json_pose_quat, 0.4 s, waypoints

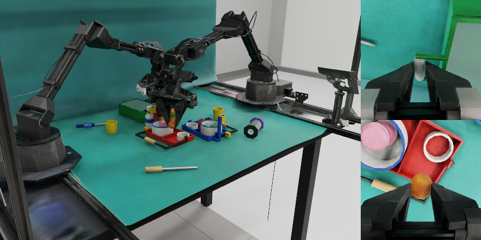R -66 63 73, 1 0 -100, -87 -50 -1, 20. L 230 -70 57, 31 -9 -95, -10 99 -13, 11. Camera -876 703 463, 72 -60 -35, -64 -77 0
{"right": {"position": [-0.066, 0.063, 0.073], "rotation": [0.003, -0.866, 0.500, -0.003], "gripper": 0.020}, "left": {"position": [0.230, -0.070, 0.057], "rotation": [0.153, -0.058, 0.985, -0.056], "gripper": 0.011}}

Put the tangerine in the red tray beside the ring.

{"right": {"position": [-0.066, 0.063, 0.041], "rotation": [-0.006, -0.866, 0.500, -0.006], "gripper": 0.014}, "left": {"rotation": [0.154, -0.058, 0.985, -0.059], "gripper": 0.004}}
